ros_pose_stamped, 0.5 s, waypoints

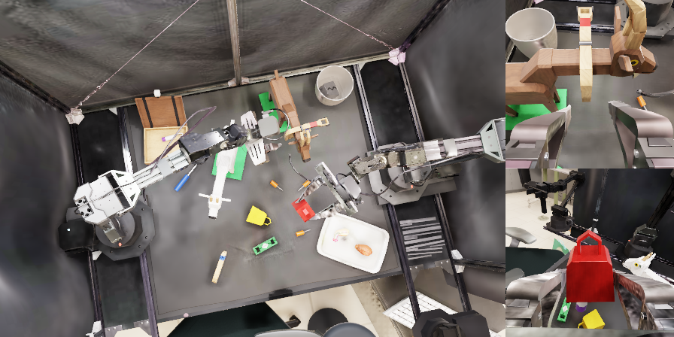R -66 -91 338, -38 88 -29, 88 44 18, 49. L 161 -65 212, 4 -70 -72, -100 -7 2, 39. Camera -89 61 1346, 15 -4 -99, -19 -98 1
right_pose: {position: {x: -0.0661, y: -0.0912, z: 0.3379}, orientation: {x: -0.378, y: -0.708, z: -0.374, w: 0.466}}
right_gripper: {position: 0.0495}
left_pose: {position: {x: 0.1611, y: -0.0655, z: 0.2123}, orientation: {x: 0.681, y: -0.628, z: 0.271, w: 0.263}}
left_gripper: {position: 0.0390}

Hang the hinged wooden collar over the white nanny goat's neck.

right_pose: {position: {x: -0.0664, y: -0.0911, z: 0.3383}, orientation: {x: -0.380, y: -0.707, z: -0.370, w: 0.467}}
right_gripper: {position: 0.0398}
left_pose: {position: {x: 0.1652, y: -0.0723, z: 0.2011}, orientation: {x: 0.682, y: -0.630, z: 0.273, w: 0.252}}
left_gripper: {position: 0.0402}
